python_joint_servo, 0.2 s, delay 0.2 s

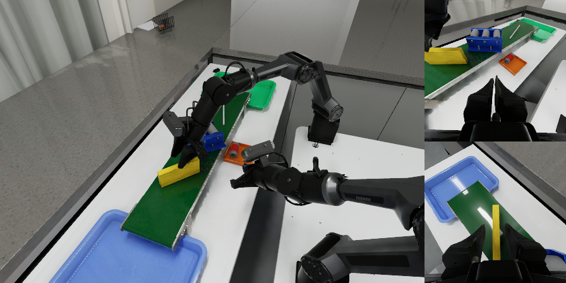R joints 46 127 -117 1 48 -2, 402 134 157, 39 43 -81, 74 -67 0, 39. L joints -36 62 -17 49 -13 -43, 212 96 138, 57 -60 -56, -73 -69 -1, 0. Camera 152 588 683, 23 -70 -67, -95 -31 0
right.servo_j([0.802, 2.218, -2.040, 0.018, 0.842, -0.032])
right.gripper.move(0.039)
left.servo_j([-0.633, 1.088, -0.299, 0.859, -0.231, -0.747])
left.gripper.move(0.000)

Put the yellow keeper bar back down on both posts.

right.servo_j([0.803, 2.233, -1.949, 0.019, 0.737, -0.029])
